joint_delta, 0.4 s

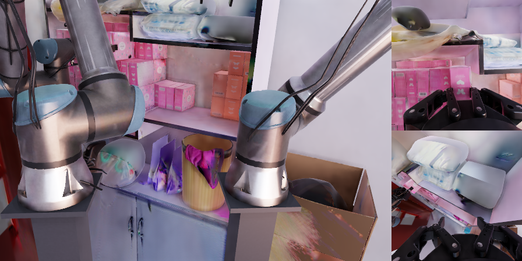R joints -43 -53 -109 -85 68 -136, 377 -163 450, 52 1 -85, -2 -100 -3, 88. L joints -56 -123 -120 64 24 -180, 638 211 286, 85 -52 1, -52 -85 -2, 39. Camera -564 -3 373, 93 -12 -35, -11 -99 5

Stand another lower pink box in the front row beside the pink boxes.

L442453581471549494467
